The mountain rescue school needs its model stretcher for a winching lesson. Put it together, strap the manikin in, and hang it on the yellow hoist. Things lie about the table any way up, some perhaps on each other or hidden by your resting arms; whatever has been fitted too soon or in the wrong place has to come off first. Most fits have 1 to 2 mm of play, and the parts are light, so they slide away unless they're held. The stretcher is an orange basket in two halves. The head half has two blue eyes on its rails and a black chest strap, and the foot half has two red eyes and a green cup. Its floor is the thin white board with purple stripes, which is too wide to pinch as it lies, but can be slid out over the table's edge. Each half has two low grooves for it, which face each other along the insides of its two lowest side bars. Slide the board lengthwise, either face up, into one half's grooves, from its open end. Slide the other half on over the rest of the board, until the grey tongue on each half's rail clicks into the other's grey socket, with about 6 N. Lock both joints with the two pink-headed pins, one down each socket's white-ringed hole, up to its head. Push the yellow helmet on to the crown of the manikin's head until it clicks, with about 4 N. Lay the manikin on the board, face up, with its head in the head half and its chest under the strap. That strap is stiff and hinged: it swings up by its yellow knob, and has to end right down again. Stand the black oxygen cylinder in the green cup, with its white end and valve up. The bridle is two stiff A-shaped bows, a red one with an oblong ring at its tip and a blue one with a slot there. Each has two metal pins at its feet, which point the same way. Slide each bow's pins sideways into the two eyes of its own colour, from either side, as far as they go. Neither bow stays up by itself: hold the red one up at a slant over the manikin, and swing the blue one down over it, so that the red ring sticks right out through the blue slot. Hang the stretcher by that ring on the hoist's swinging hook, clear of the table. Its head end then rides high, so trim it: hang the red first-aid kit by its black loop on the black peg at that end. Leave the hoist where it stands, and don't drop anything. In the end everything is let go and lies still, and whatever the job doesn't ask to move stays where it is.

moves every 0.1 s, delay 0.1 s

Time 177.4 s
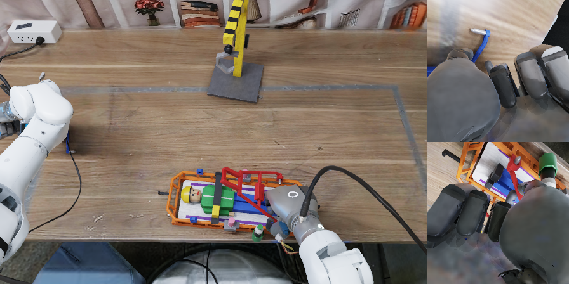C559 R530702327488599504484502401002e599654222 L371714388490597477408499538028e414633299

L499508497
L499508498499499500487
L499508499499499500487
L500505500500499500495
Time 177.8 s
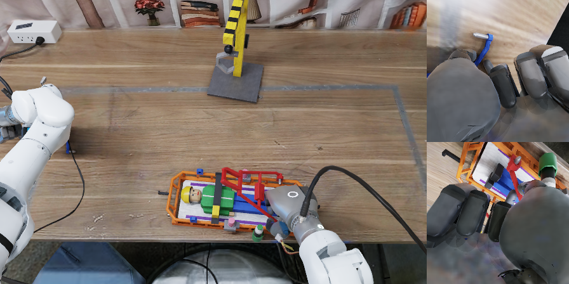C559 R530702327488599504484502401002e599654222 L370717387490597476407500538017e415633299

hold
L500501499500500500487
L500501499499500500487
hold
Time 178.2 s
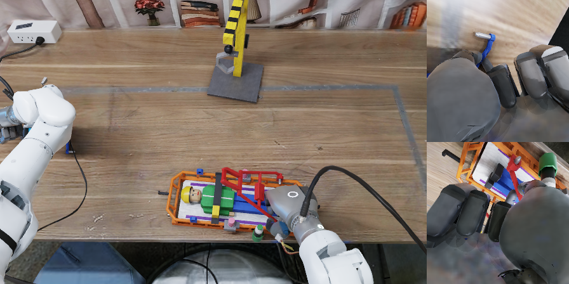C559 R530702327488599504484502401002e599654222 L371718387490597476407500537005e417633300

hold
hold
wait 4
L500488500
L500475500
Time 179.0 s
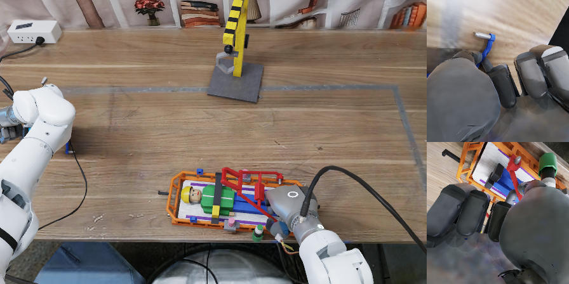C559 R530702327488599504484502401002e599654222 L371718387490596475407500537005e415633299

L514470500505506496498
L530473497509511492498
L545483489511516489498
L552489486512518487498
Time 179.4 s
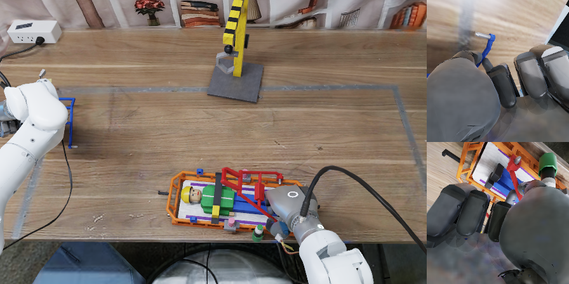C559 R530702327488599504484502401002e599654222 L380708387496599484412504546005e405632289

L555491485512519487498
L554491484512519487498
L555491484512519487498
L554492483511518487498
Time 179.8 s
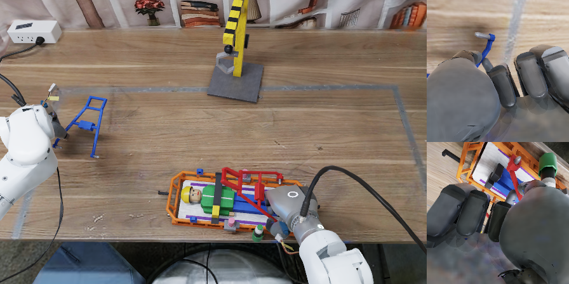C559 R530702327488599504484502401002e599654222 L403703383513599501429509569005e395634270

L554492483511518487498
L553492484512518486498
L552492484512518486498
L552493484511518487498
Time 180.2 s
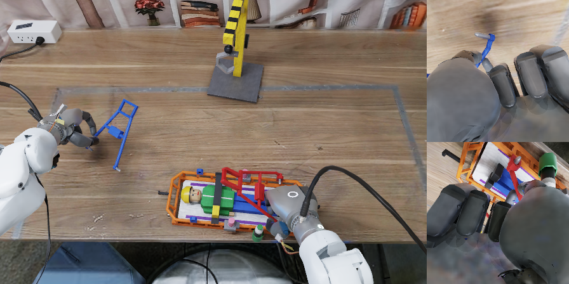C559 R530702327488599504484502401002e599654222 L426699379534593511452507587005e392635254

L554493485511518486498
L554493487511517486498
L552493488511517486498
L554492489512517486498e507510504
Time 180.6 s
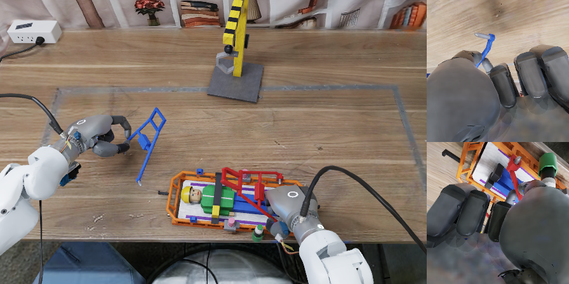C559 R530702327488599504484502401002e599654222 L449695374554583515477498597005e393638247

L553492491512517486498
L554491492512518486498
L555489494512518486498
L555488495512517486498
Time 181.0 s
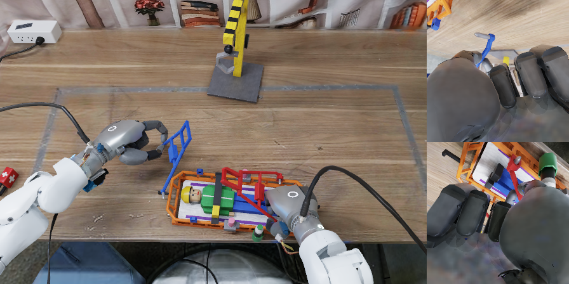C559 R530702327488599504484502401002e599654222 L471692369573568511502483598005e398644252

L554489496512517486498
L552490497511516487498
L533503500507510491498
L515514503504504496498
